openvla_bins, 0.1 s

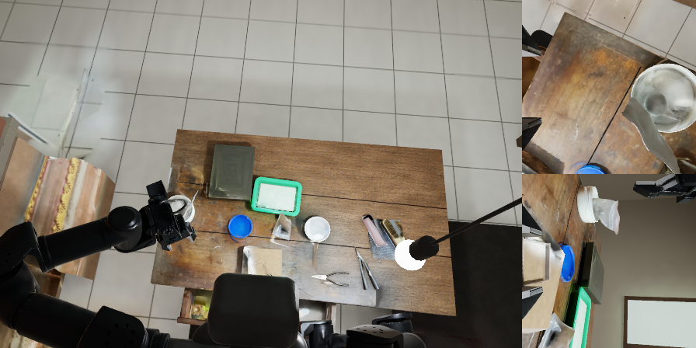R 6 338 1264, -39 -84 36, 92 -36 15, 48. L -238 201 1193, 5 48 88, 92 -36 15, 60. Camera 1348, 1 -36 -93

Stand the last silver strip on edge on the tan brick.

127 127 128 128 128 128 102 128 128 128 128 128 128 143
